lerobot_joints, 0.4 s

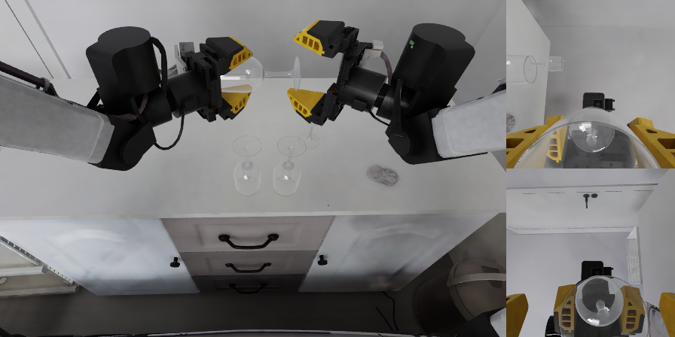R joints 10 96 41 54 -45 88, 400 -87 257, 56 83 0, 0 -1 -100, 90. L joints -25 101 47 52 30 -90, 398 1 249, 58 -82 -3, 3 -2 100, 56. Camera -13 -2 505, 63 -2 -77, -2 -100 1
{"right_j1.pos": 10.2, "right_j2.pos": 95.8, "right_j3.pos": 41.0, "right_j4.pos": 53.8, "right_j5.pos": -45.4, "right_j6.pos": 88.5, "right_grip.pos": 96, "left_j1.pos": -25.2, "left_j2.pos": 100.6, "left_j3.pos": 46.5, "left_j4.pos": 52.1, "left_j5.pos": 29.6, "left_j6.pos": -90.3, "left_grip.pos": 60}

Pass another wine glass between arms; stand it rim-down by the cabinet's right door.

{"right_j1.pos": 11.0, "right_j2.pos": 97.6, "right_j3.pos": 41.3, "right_j4.pos": 54.5, "right_j5.pos": -44.7, "right_j6.pos": 89.1, "right_grip.pos": 75, "left_j1.pos": -25.2, "left_j2.pos": 100.5, "left_j3.pos": 46.5, "left_j4.pos": 52.1, "left_j5.pos": 29.6, "left_j6.pos": -90.3, "left_grip.pos": 53}
